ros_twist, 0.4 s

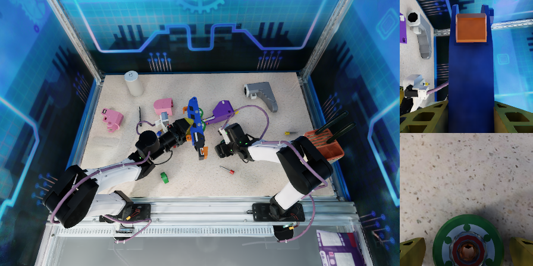R 300 -115 16, 49 28 -83, 50 -87 0, 69. L 280 35 237, 64 -77 2, -8 -4 100, 33. Camera -164 -8 951, 49 1 -87, 0 -100 -2

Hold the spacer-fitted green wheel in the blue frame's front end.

right_twist: {linear: {x: -0.001, y: 0.000, z: -0.001}, angular: {x: 0.00, y: 0.00, z: 0.00}}
right_gripper: {position: 0.071}
left_twist: {linear: {x: 0.000, y: 0.000, z: 0.000}, angular: {x: 0.00, y: 0.00, z: 0.00}}
left_gripper: {position: 0.019}
